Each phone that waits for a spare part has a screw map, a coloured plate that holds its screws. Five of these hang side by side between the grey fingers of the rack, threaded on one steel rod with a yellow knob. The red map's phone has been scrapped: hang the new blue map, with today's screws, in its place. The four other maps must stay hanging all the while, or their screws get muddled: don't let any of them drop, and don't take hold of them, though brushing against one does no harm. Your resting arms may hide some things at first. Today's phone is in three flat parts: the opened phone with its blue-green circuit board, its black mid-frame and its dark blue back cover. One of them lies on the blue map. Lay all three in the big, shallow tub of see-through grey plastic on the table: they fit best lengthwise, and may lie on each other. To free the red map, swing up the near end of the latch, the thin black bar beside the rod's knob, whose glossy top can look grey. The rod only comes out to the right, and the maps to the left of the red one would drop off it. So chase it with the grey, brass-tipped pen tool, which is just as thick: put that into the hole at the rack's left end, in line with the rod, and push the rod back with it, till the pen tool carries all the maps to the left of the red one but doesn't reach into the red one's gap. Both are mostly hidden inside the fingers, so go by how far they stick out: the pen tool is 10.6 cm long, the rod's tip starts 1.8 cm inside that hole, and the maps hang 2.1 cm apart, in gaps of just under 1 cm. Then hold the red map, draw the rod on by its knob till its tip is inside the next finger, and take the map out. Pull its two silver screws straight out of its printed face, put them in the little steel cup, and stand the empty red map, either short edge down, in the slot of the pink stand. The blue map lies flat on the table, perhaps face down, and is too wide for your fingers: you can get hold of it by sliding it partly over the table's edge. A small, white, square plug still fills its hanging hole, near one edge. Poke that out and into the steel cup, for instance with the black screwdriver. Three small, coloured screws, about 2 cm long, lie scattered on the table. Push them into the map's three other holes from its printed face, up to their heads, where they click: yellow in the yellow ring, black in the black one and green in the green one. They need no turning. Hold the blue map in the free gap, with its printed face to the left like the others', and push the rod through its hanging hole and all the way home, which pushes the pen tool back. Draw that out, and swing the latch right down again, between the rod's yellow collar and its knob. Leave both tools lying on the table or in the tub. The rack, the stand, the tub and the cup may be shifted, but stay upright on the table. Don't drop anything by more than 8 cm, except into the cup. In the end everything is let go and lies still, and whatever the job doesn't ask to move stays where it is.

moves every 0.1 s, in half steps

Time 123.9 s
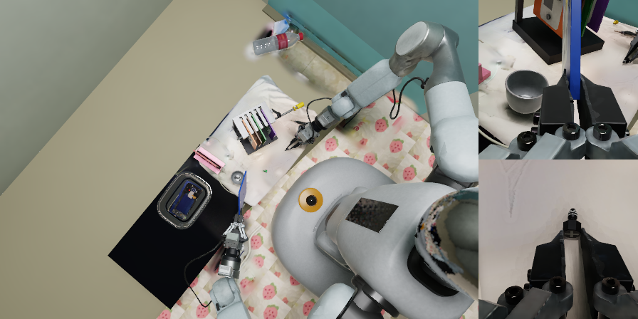C584 R555824296439564453442505581010e629694351 L504786239522532592597488481005e518700114

L508484528500520534495
L506482528500520536495
L507484526500520534495
L505486524502520534495
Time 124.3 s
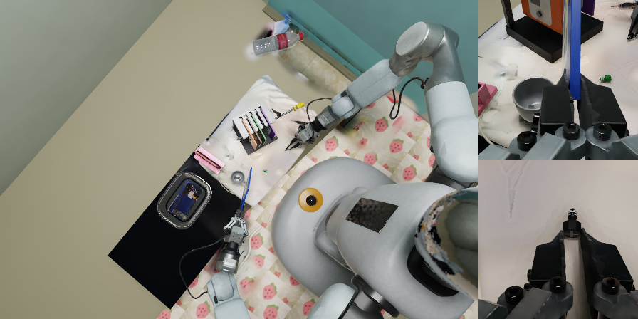C584 R555824296439564453442505581010e629694351 L505786243525540588594511468005e516699115

L503490522502520536495e506512502
L505490520502520536495e510514499
L505490520504518534495
L507494518504518532495
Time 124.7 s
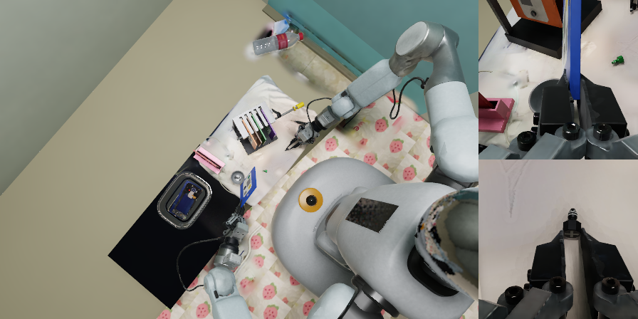C584 R555824296439564453442505581010e629694351 L506787245526547585584533456005e517701115

L507494518506520534495
L505492520506520534495
L503494518506520534495
L505492518508520534495
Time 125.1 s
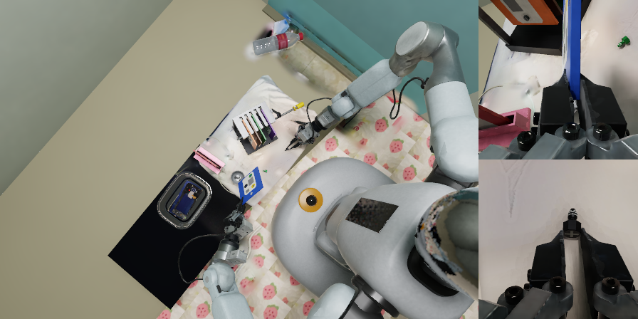C584 R555824296439564453442505581010e629694351 L507789247525551582567553447005e518703116

L505494518508520534495
L505494518508520534495
L503494516510520534495
L505494516510520534495
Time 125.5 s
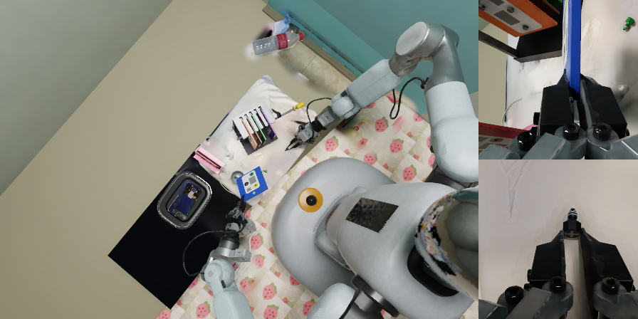C584 R555824296439564453442505581010e629694351 L507791248524553582544569443005e519706117

L505496516508520534495
L505494516510520534495
L505494516510520534495e488500507
L505498514510520534495e482494507
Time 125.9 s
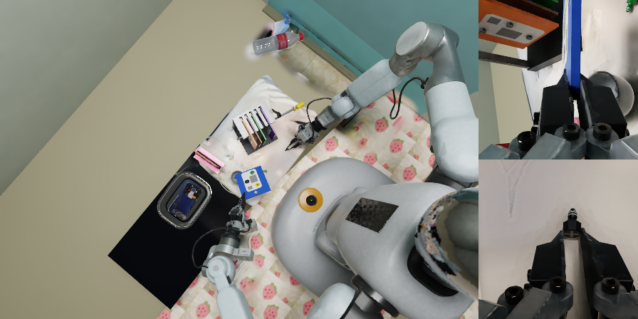C584 R555824296439564453442505581010e629694351 L508792250522553582518580443005e519708117

L505500512510520534495
L505500512508520532495
L505500514508518532495
L507496514510520534495e480490507
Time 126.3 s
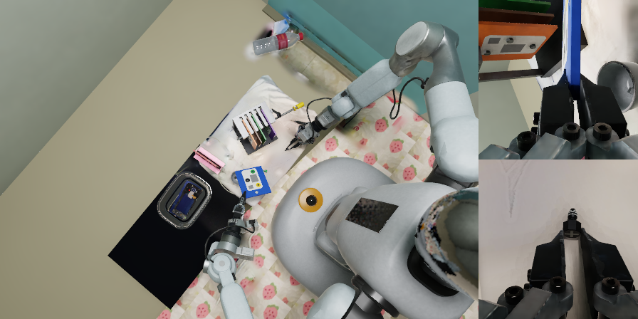C584 R555824296439564453442505581010e629694351 L508794252520553582491584447005e518708118

L507498514512520533495e474486507
L505500510510520534495
L505502510508518532495
L505500512508518532495
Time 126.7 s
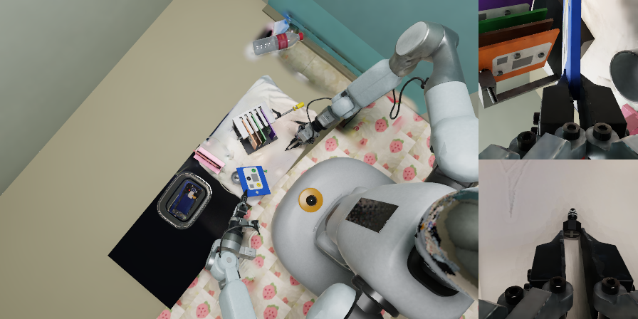C584 R555824296439564453442505581010e629694351 L508795253519553583465582456005e515707119

L505496516510520534495
L507498516512520533495e486498507
L503496510507512520495e488494505
L500498502500504506495
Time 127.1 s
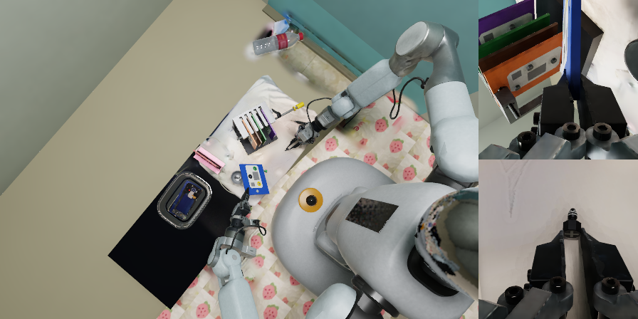C584 R555824296439564453442505581010e629694351 L509796255518551584447577465005e514707120

L496496502
L498496502
L498494504
L498496502
L498496502
L496496502
L496496502
L498496502
L498496502
L496496502
L496496502
L498496502
L498496502
L496496502
L496496502
L498496502
L498496502
L496496502
L496496502
L498496502
L498496502
L496496502
L496496502
R500486500 L498496506503506510495
R500470500 L500498508505510520495
R487456489494510496491 L501498510507512524495
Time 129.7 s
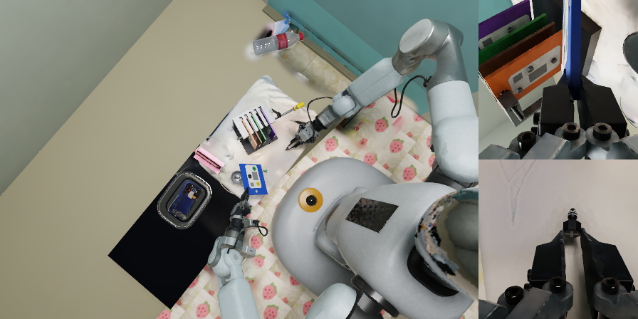C584 R555820296439564453444506582010e631692352 L509796255518551584439573469005e514707120

R474450473489520491491 L505496510507514522495
R464454460485524489491 L503494512507512522495
R458458458485526489491e516498499 L501496512507512524495
R462464458485528487491e514506497 L505496512507514524495
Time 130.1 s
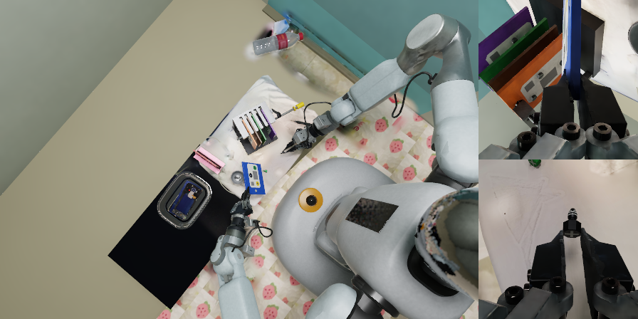C584 R547812290437566459461518590010e633690352 L509797256517550585426563478005e513707121

R462464456483528487491 L503496512507512524495
R461464454483526487491 L501496512507512522495
R462464456485526487491 L505496512507514522495
R461464454485526489491 L501496512507512524495
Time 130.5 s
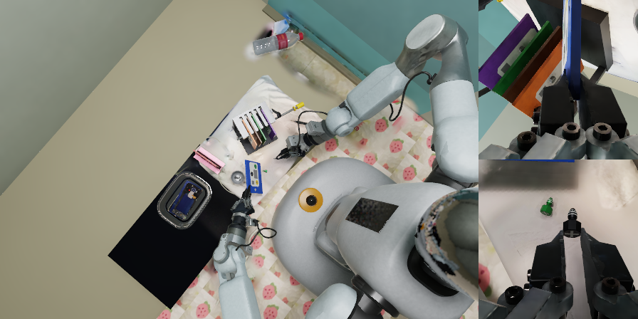C584 R539806283436568465483531593010e632691352 L509797257517549586415551488005e513708121

R463466454485526489491 L499498512505512524495
R464466456485526487491 L501496512505512524495
R462464456485526487491e488526493 L501492514507512524495
R474476469490514495491e496522494 L503494510505508514495
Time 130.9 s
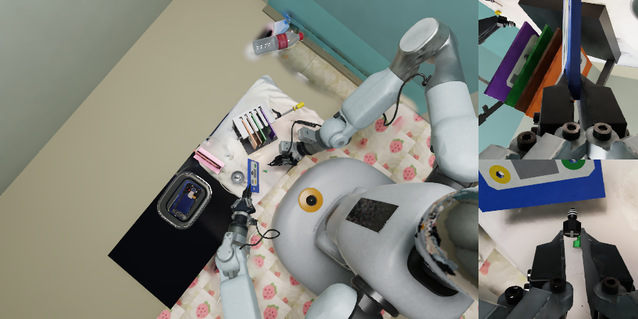C584 R531799275436571471503541591010e629694351 L509797259517548586408538497005e513708122

R478480471492514494491 L501494510505506512495
R479484479491518490491 L499494510505508514495
R474474467490514495491 L498496508505508514495
R487486483494508496491 L496494508505504510495
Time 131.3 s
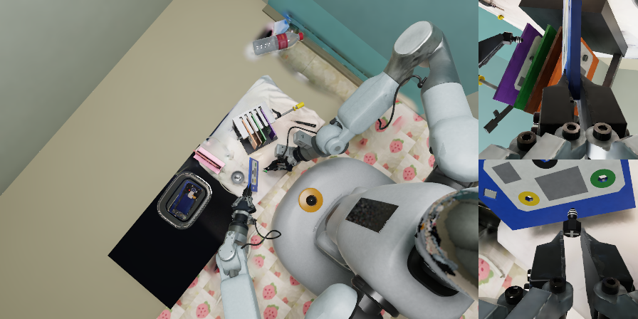C584 R527796271437573473515546588010e626697350 L510797260518547586405531502005e512708122

R485494491498506498491 L498496506502502508495
R482498495498506498491 L498496506502504508495
R480498493498504498491 L500496508502504508495
R484502499498504498491 L498496508502502508495
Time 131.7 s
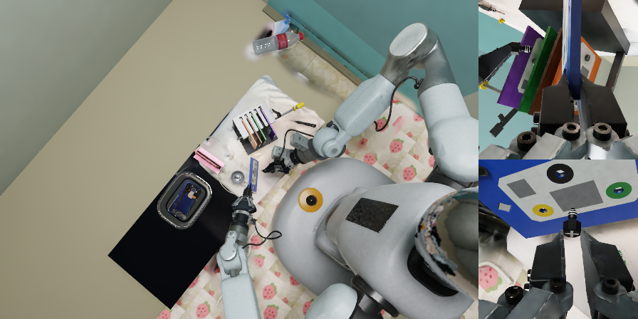C584 R524795270437573474519547586010e623699350 L510798260517547586404527505005e512709122

R484500501498504498491 L496496506502502508495
R484500501498504498491 L498494506502504508495
R484500499500504498491 L500494506502504506495
R490502501 L498492508502502504495
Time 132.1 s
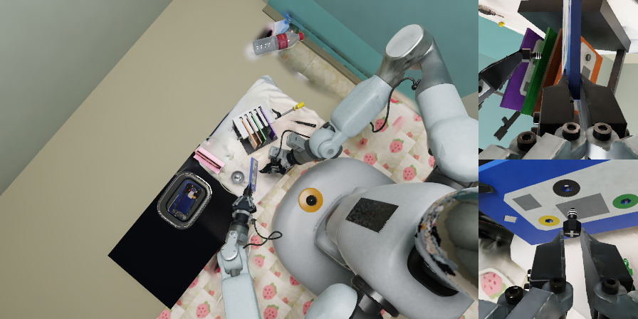C584 R521795269437574474521548585010e621700349 L510798260517547586403523507005e512709122

R494502500e504510496 L496494506
R498504504e508508498 L496494506
R500502506 L496494506
R500502506 L496494506
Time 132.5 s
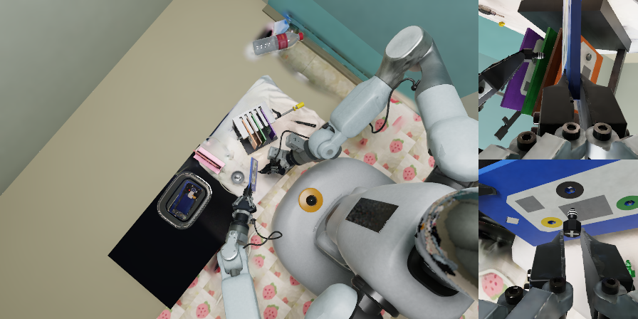C584 R521795269437574474522548585010e622701349 L510798260517547586403523507005e512709122

R498502504 L496494506
R498502504 L498496504
R500502504 L500496504
R500502504
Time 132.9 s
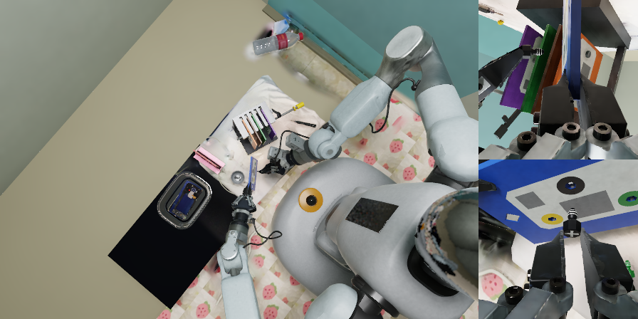C584 R521795269437574474522548585010e622701349 L509797261517547587403523507005e512709123

hold
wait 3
R492502502
R488502503
R488500501
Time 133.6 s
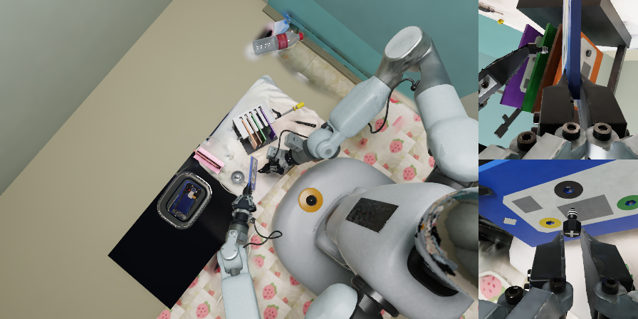C584 R520795269437574475522547585010e621701349 L509797261517547587403522507005e512709123

R488498501
R484498501
R486498501
R488500503
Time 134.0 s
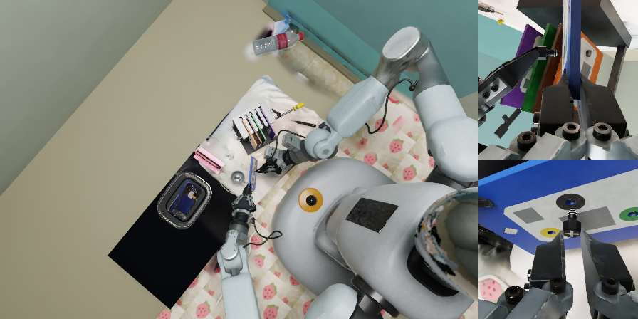C584 R518795269438574475522547585010e619701349 L509797261517547587403522507005e512709123

R488500501
R486500501
R486500501
R488502503
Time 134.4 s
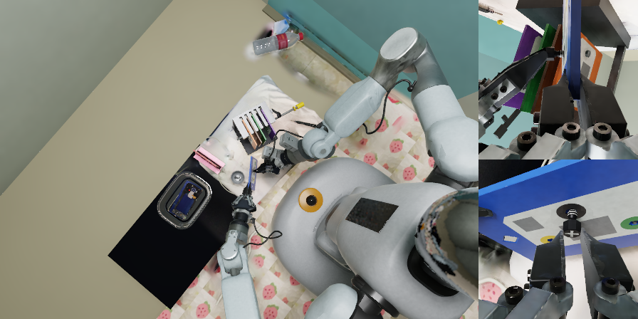C584 R516796270438574475522548585010e618702348 L509797261517547587403522507005e512709123

R488502503
R488502503
R486502503
R490502503
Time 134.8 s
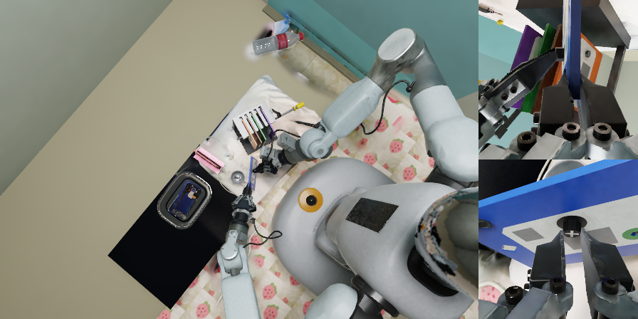C584 R514796270438574475522548585010e617702348 L509797261517547587403522507005e512709123

R496500502
hold
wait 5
R500500502500500500514
R502498500500500500514
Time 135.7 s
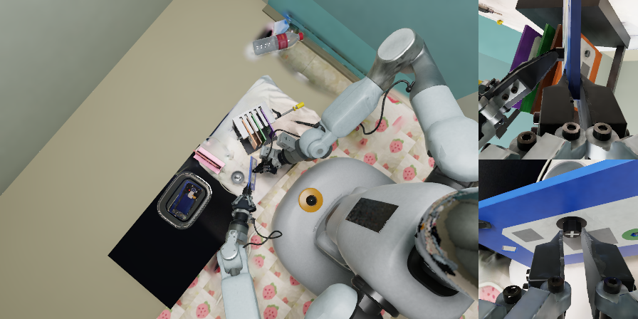C584 R514796270438574475522548585014e617702348 L509797261517547587403522507005e512709123

R508496500500500500511
R516496497
R522492497 L498502498
R528490494 L496504498
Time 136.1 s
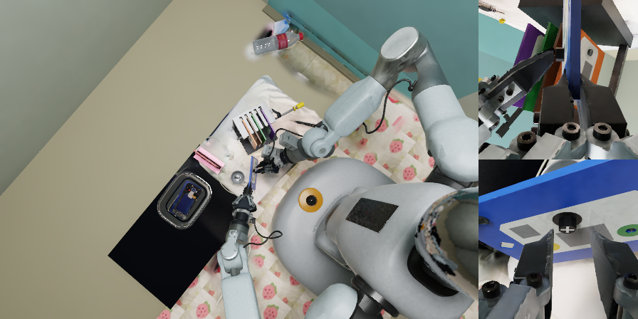C584 R516795271437574475522547585022e619701349 L510796261517547587403523507005e512709123

R545494510502494504500 L498504498
R559502523506486506500 L498504498
R570512530508486504500 L496504498
R566512530508484506500e570476502 L496504498
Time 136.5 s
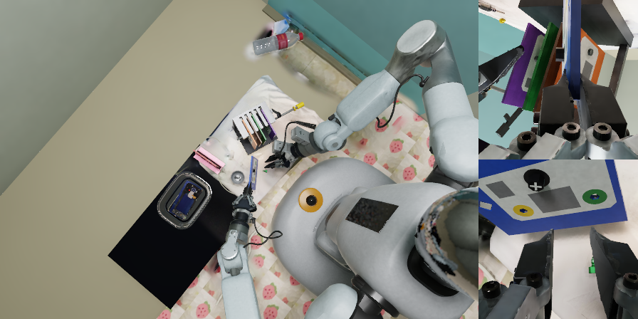C584 R526795276436572474512543589022e630696351 L510796261517547587403523507005e512709123

R568514532508482506500e574478500 L496504498
R570518536508484504500 L496504498
R566518536508484506500 L496504498
R566520538508484506500 L498502498
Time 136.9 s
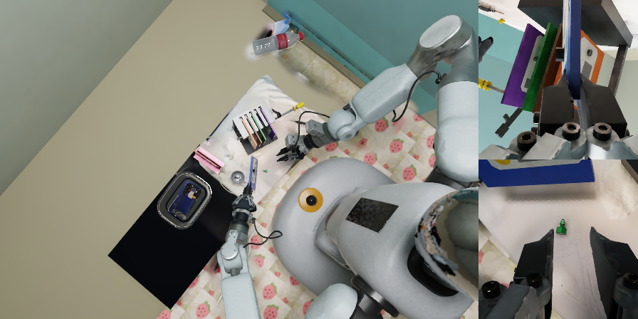C584 R539798283436570470498538593022e642691350 L510797261517547587403523507005e512709123

R564520543508486506500
R564520543508484506500
R566520542510484505500
R565520545510486505500e553482485
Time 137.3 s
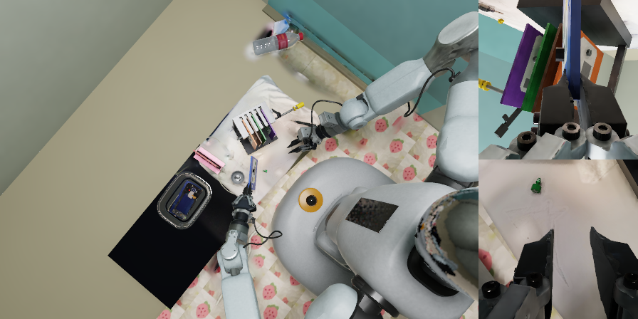C584 R551801292436569467484530594022e652685349 L509797261517547587403522507005e512709123

R564518543508484506500e549484485
R561518547508484506500
R559520549510484505500
R555522553510484505500
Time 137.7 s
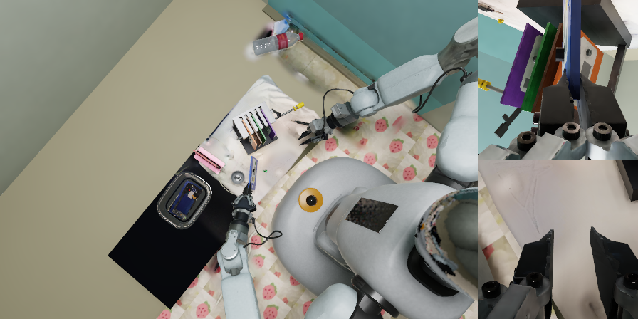C584 R563804300436568463471523593022e659682346 L509797261517547587403522507005e512709123

R549522557510484505500
R544522564510484505500
R536522566510482505500
R528522573510482503500
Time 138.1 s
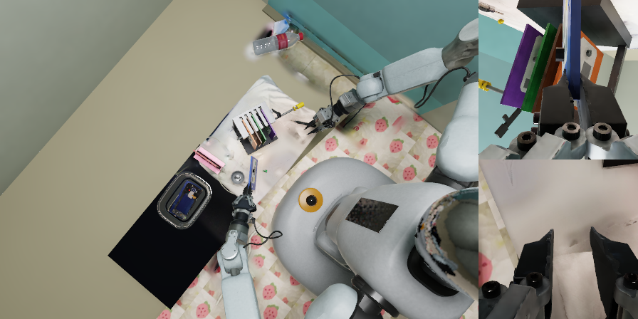C584 R571808313438567459458515589022e661681346 L509797261517547587403522507005e512709123

R522522573510484503500e498512500
R510520576510484503500e490516503
R504520574508482504500
R498516574508482504500
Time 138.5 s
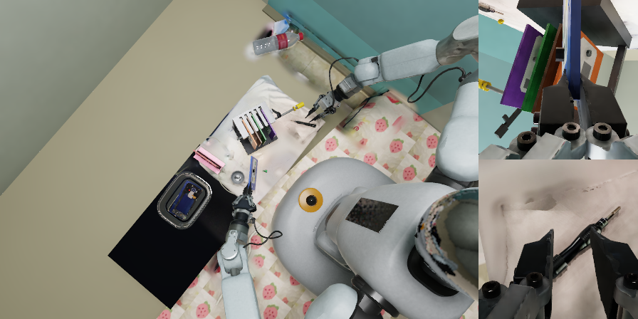C584 R573811327442568455446509584022e657684347 L509797261517547587403522507005e512709123

R490514577508484502500
R486512569506486500500
R481510557504488500500
R487508547502490500500
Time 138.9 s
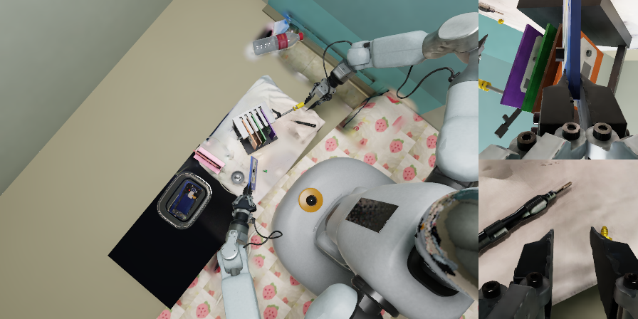C584 R571813339446569452438506578022e650687349 L509797261517547587403522507005e512709123

R492506531502494500500
R493514518502496500500e492522496
R492518506e492526496
R492520504500498500500
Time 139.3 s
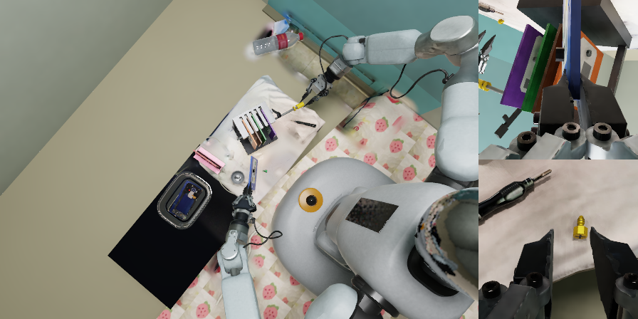C584 R569816343447569451435505576022e647691349 L509797261517547587403522507005e512709123

R496518504500496498500
R498516502
R496514502
R498516500500498500500
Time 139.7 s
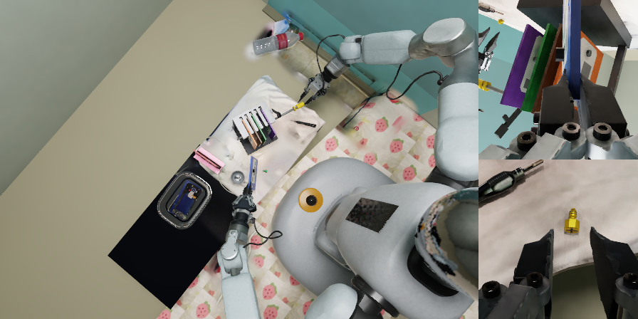C584 R568818344448570450434505575022e644694349 L509797261517547587403522507005e512709123

R498514500
R500508498
R502504496e508508496
R502502494e510508495
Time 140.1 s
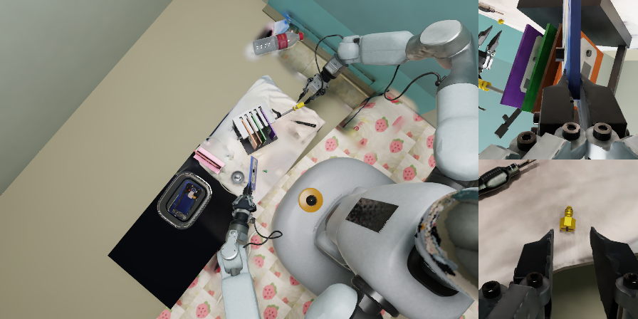C584 R567820345449570450434504575022e643695349 L509797261517547587403522507005e512709123

R504502496
R504502496
R504502496
R504502496
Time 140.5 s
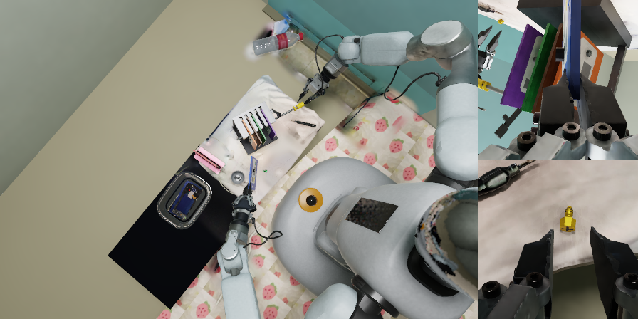C584 R567820345449570450434505575022e644696348 L509797261517547587403522507005e512709123

R504502496
hold
hold
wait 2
R496506494500504500500
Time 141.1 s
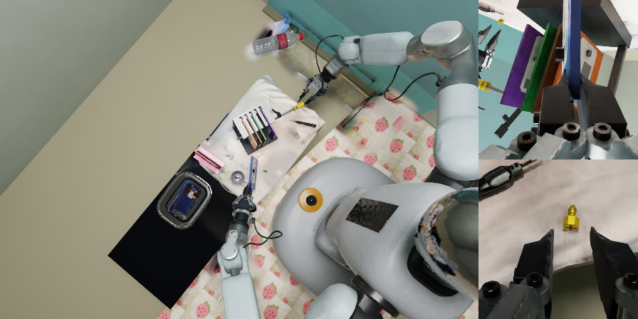C584 R567820344448570450434505575022e644696348 L509797261517547587403522507005e512709123

R492512492500508500500
R491514488500510500500
R491512490500510500500
R493510490498508500500
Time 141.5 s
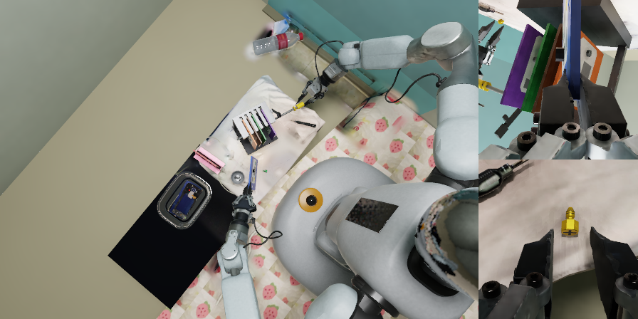C584 R566823343445570454439505579022e645696348 L509797261517547587403522507005e512709123

R494510492498508500500
R494510492500506500500
R494504492
R496500496e508506496
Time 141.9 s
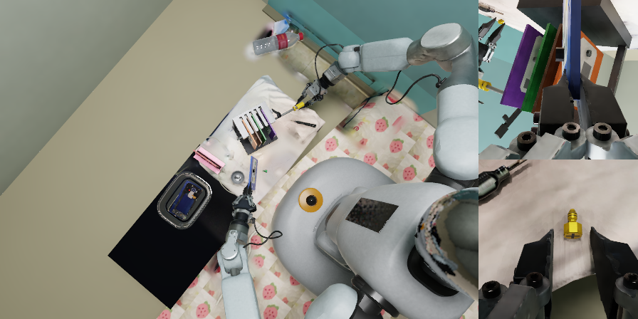C584 R565824342444570456442505581022e645697348 L509797261517547587403522507005e512709123

Re508506496
hold
hold
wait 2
R502500500500500500493
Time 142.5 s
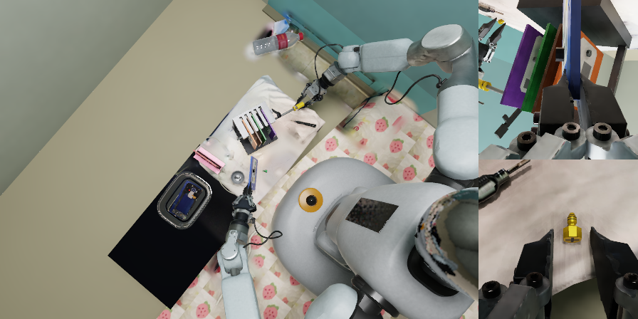C584 R565824342444570456442505581021e646698347 L509797261517547587403522507005e512709123

R502500500500502500493
R500500500500502500489
R498500498500500500492
R496498498500500500495
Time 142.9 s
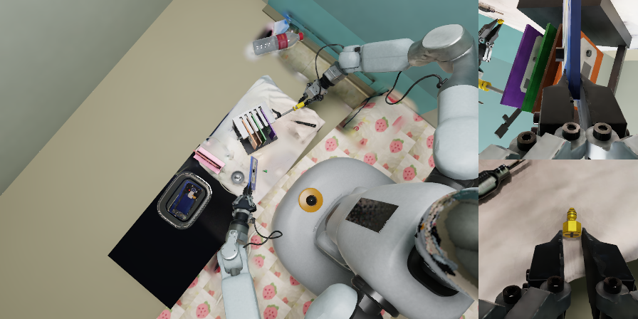C584 R565824342444570456443505582011e646698347 L509797261517547587403522507005e512709123

hold
hold
hold
R498498500500500502489
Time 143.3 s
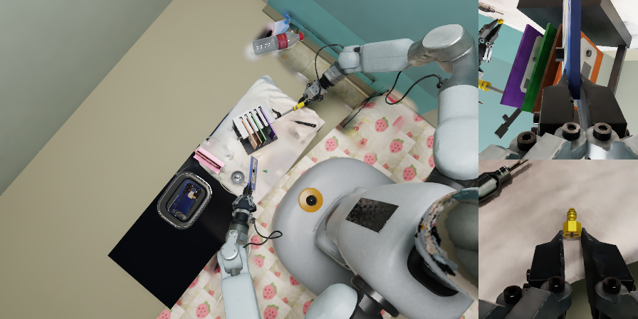C584 R565824342444570456443505582010e646698347 L509797261517547587403522507005e512709123

R498500500500500502489
R500500500500500500491
R500502500500500500491
R500502500500500500491
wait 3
R500486500
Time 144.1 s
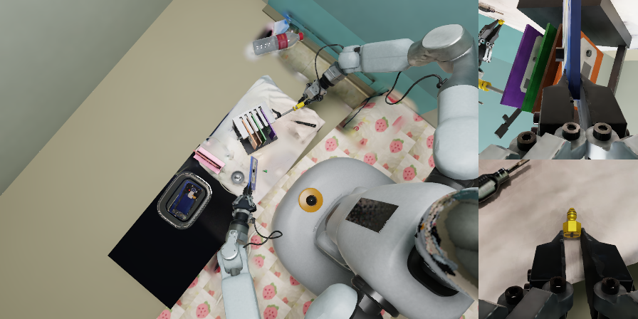C584 R565824342444570456443505582010e647697347 L509797261517547587403522507005e512709123

R500470500
R523450477498506500491
R543440452496514500491
R546450429494516500491
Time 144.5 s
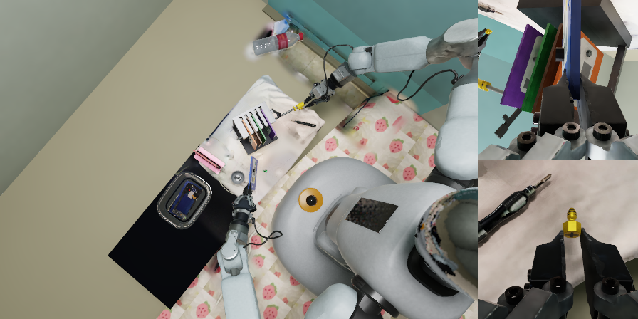C584 R570815338441570461449505586010e657689346 L509797261517547587403522507005e512709123

R534462418492516498491
R526470418492514498491
R506476422494514496491
R488482421494516494491
